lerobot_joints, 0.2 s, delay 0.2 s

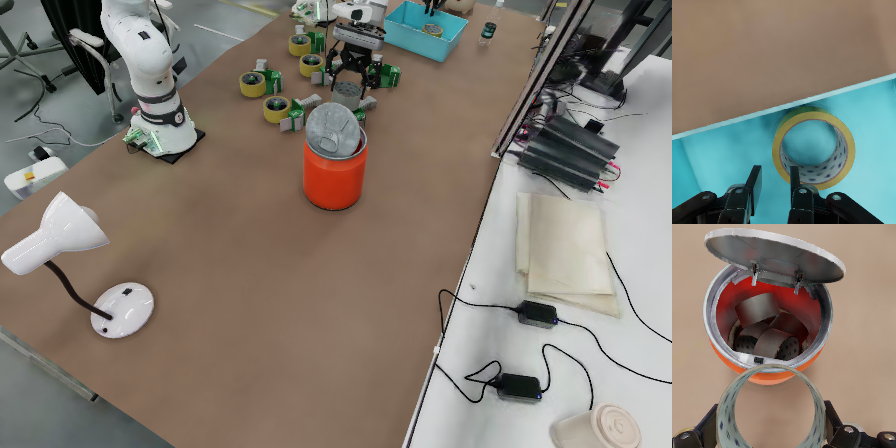R joints 66 13 -40 -108 -13 108 106, 519 -331 263, 1 -41 -91, -96 -25 10, 80. L joints 7 8 7 -136 -2 144 -55, 488 644 110, 0 0 -100, 94 -34 0, 28. Camera 850 -1141 863, -22 54 -81, 89 45 6
{"right_j1.pos": 66.0, "right_j2.pos": 13.0, "right_j3.pos": -39.5, "right_j4.pos": -108.2, "right_j5.pos": -12.8, "right_j6.pos": 107.5, "right_j7.pos": 106.0, "right_grip.pos": 91, "left_j1.pos": 6.5, "left_j2.pos": 7.7, "left_j3.pos": 6.5, "left_j4.pos": -136.5, "left_j5.pos": -1.5, "left_j6.pos": 144.0, "left_j7.pos": -55.0, "left_grip.pos": 32}

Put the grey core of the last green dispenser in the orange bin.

{"right_j1.pos": 66.3, "right_j2.pos": 12.5, "right_j3.pos": -41.0, "right_j4.pos": -108.9, "right_j5.pos": -15.4, "right_j6.pos": 107.3, "right_j7.pos": 113.6, "right_grip.pos": 66, "left_j1.pos": 6.6, "left_j2.pos": 7.7, "left_j3.pos": 6.5, "left_j4.pos": -136.5, "left_j5.pos": -1.4, "left_j6.pos": 144.0, "left_j7.pos": -55.1, "left_grip.pos": 32}
